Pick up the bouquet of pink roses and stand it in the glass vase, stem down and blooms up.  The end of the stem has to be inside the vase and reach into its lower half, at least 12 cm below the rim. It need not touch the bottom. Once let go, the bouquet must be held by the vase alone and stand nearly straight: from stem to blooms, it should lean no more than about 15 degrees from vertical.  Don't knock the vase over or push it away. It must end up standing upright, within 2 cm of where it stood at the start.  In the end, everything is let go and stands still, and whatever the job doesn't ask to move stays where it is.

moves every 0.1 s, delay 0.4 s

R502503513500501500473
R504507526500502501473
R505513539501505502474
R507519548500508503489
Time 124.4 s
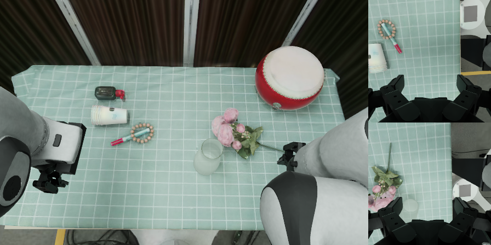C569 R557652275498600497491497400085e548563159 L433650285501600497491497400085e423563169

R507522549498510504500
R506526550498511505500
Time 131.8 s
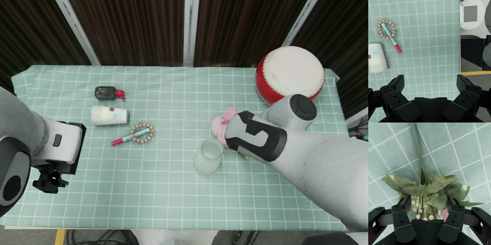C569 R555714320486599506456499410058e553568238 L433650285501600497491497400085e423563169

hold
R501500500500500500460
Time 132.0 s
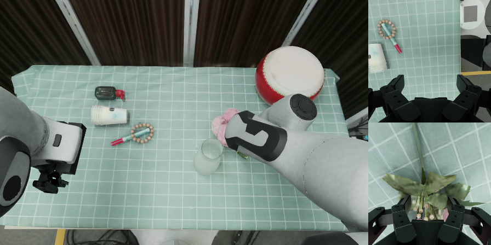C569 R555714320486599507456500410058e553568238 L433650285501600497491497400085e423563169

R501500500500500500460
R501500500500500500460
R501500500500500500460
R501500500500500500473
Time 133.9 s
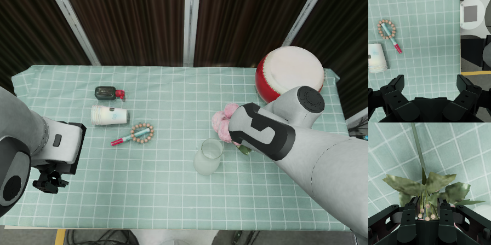C569 R554704323481598507457499410026e554565233 L433650285501600497491497400085e423563169

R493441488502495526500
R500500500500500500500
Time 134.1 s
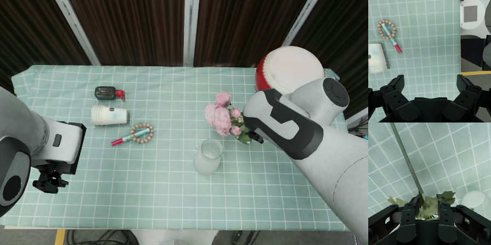C569 R555692323471595509459496409021e555562226 L433650285501600497491497400085e423563169

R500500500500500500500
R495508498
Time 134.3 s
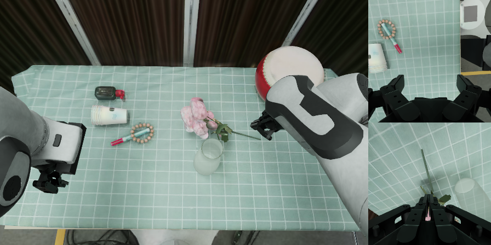C569 R554682322458590510461493408002e556560220 L433650285501600497491497400085e423563169

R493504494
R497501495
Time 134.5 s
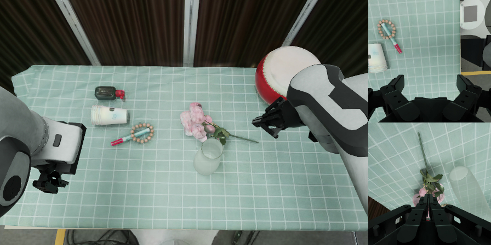C569 R554675322448585511464490407001e556559218 L433650285501600497491497400085e423563169

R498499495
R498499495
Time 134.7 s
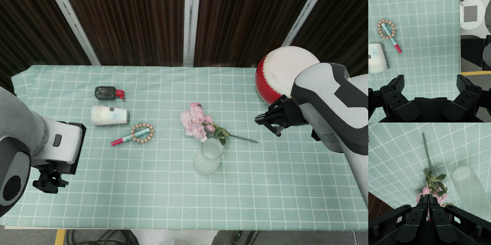C569 R555676323449585513463492407001e556559218 L433650285501600497491497400085e423563169

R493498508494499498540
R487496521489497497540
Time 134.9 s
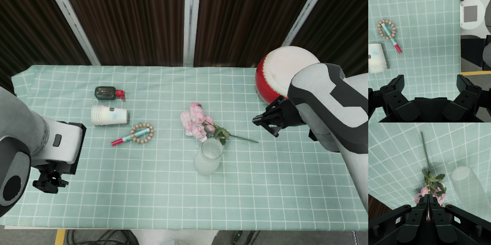C569 R554676323449585512464491407001e556559219 L433650285501600497491497400085e423563169

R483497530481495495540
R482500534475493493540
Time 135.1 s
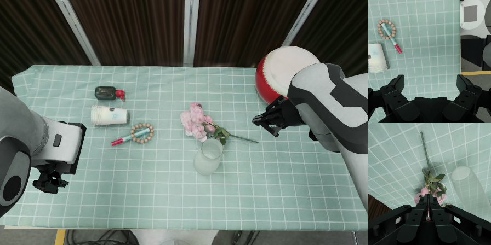C569 R554676323449585512464491407001e556559219 L433650285501600497491497400085e423563169

R484505536472492492531
R487510536471492491519
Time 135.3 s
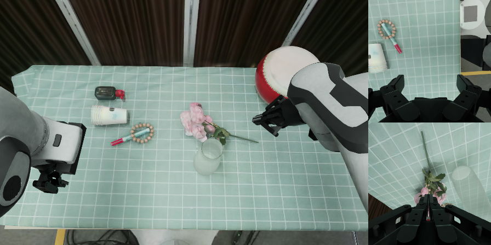C569 R553676324449585511464491407008e556560220 L433650285501600497491497400085e423563169

R490514535470492490506
R492516533470492489500
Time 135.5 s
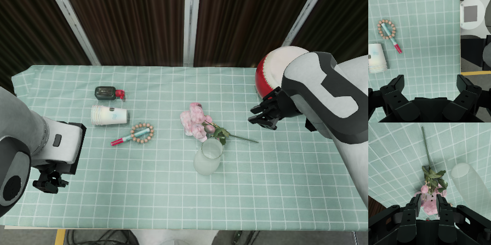C569 R550674328450587504466485407033e557561224 L433650285501600497491497400085e423563169

R493518530471492489500
R494519527473493488500
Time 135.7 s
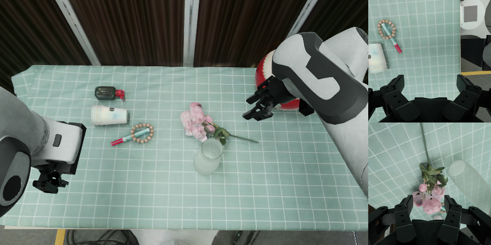C569 R546674333453588491470474408055e557565233 L433650285501600497491497400085e423563169

R497516521478495489500
R500514513484496489500
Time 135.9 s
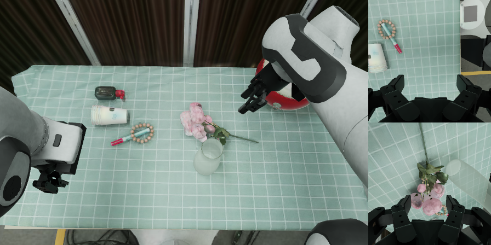C569 R543676337456587477474463411058e557572243 L433650285501600497491497400085e423563169

R502511506488497490500
R504506500491498491500
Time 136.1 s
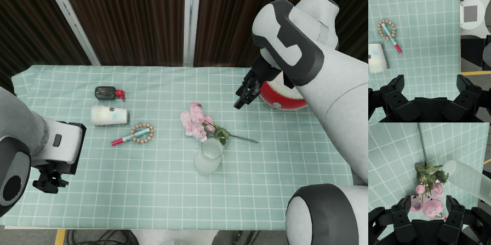C569 R541679341459584464477452415058e557581253 L433650285501600497491497400085e423563169

R504501497492499491500
R504499496493499491500
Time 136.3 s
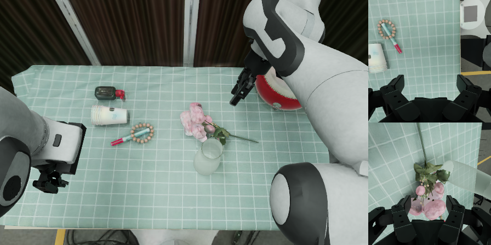C569 R539682344462581454478444420058e557591261 L433650285501600497491497400085e423563169

R503499495493499491500
R503501495493498491500
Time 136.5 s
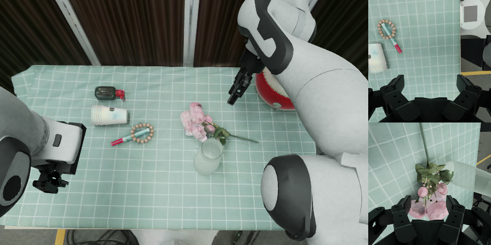C569 R538686346464579450479441422058e556597265 L433650285501600497491497400085e423563169

R502502495493498491500
R504500496494499491500
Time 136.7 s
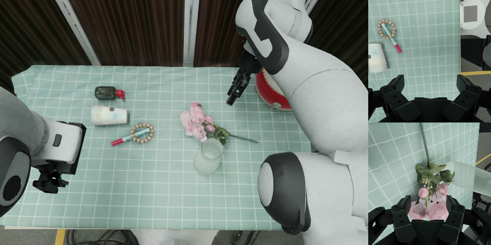C569 R537687346464578448479439423058e556600267 L433650285501600497491497400085e423563169

R505498497495499491500
R507495497496500491500
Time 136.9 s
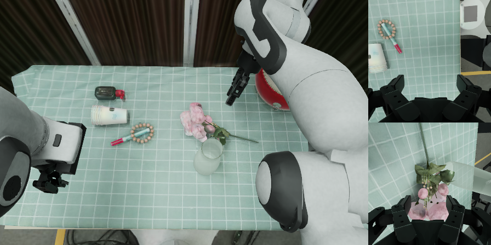C569 R537688346465577447479438424058e556602267 L433650285501600497491497400085e423563169

R507493496497500492500
R507492496497500492500
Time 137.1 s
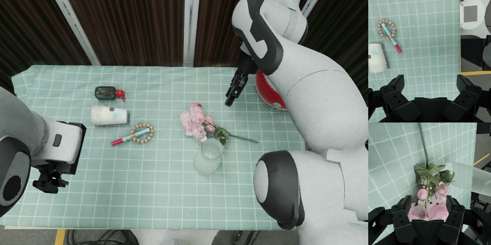C569 R536689345466576445480437425058e555604268 L433650285501600497491497400085e423563169

R507492495497500492500
R507492495497500492500
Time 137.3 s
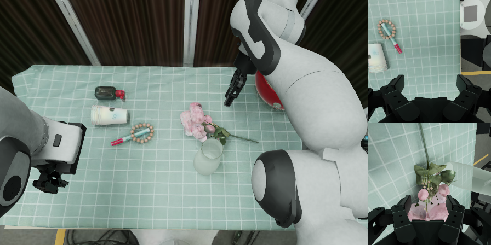C569 R536690345466576444480436426058e555605269 L433650285501600497491497400085e423563169

R507492495497500492500
R507492495497500492500
